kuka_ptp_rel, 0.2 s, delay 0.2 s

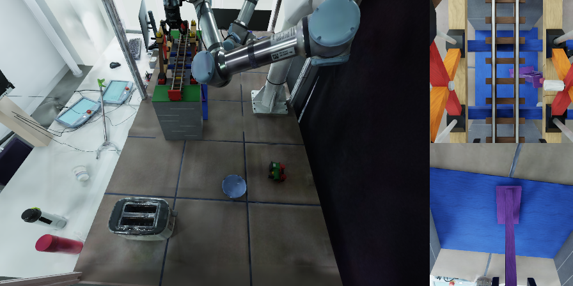R joints 23 -20 79 -269 -71 61, 500 -4 225, 63 13 -77, -21 98 0, 32. L joints -62 -169 -79 -49 -129 48, 638 72 498, 0 0 -100, -100 -7 0, 62. Camera 384 1118 1019, 2 -57 -82, -100 -5 1

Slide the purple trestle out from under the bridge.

R: PTP_REL {A1 0.15, A2 0.08, A3 -0.82, A4 0.77, A5 -0.13, A6 -0.08}
R: GRIP(32.4)
L: GRIP(62.1)
